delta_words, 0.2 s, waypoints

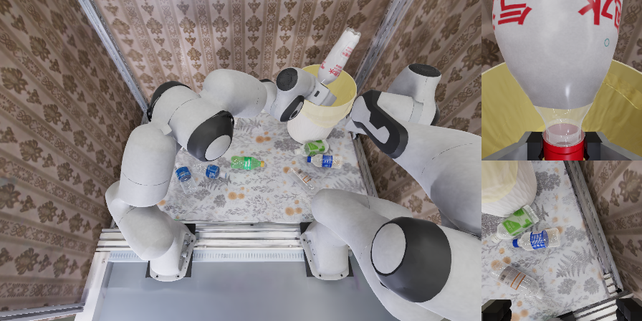R 435 643 443, 1 100 -2, 94 -2 -34, 78. L 294 644 694, 58 63 51, 66 0 -75, 29. Camera 952, -2 87 49, 100 3 0

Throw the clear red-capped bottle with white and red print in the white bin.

R right 0 tipaway 0 L right 2 up 6 away 7 tipaway 1 tipright 1 open 49
